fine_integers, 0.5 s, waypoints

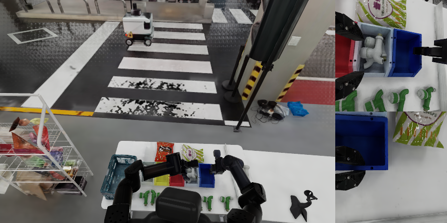R 496 -325 67, 18 0 -98, -2 -100 0, 10. L 457 -109 130, 13 -36 -92, -99 -7 -11, 75. Camera -100 46 1386, 70 1 -72, 3 -100 1
49641,-32450,6690,31271,-298,2785,1021,45676,-10903,13020,21083,-20166,5173,7470

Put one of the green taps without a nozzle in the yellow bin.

49657,-32474,6717,31330,-265,2722,0,44621,-8931,17020,21399,-20375,4988,7488
